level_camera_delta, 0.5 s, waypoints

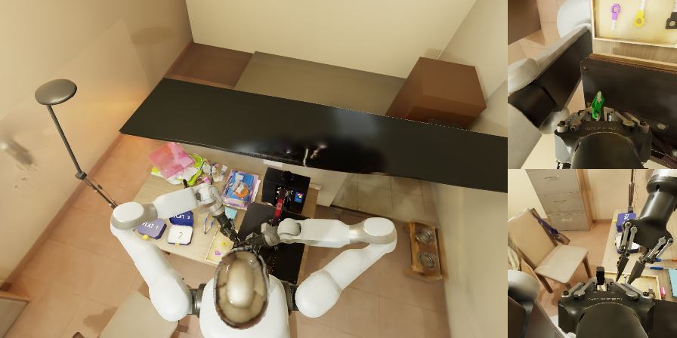R -66 1204 357, -78 62 -5, 7 16 98, 14. L -76 1235 401, 46 72 -52, 33 40 85, 21. Camera 1455, 1 83 56, 100 -1 0

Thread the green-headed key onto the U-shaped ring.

R500500500500500500487 L500500500500500500503
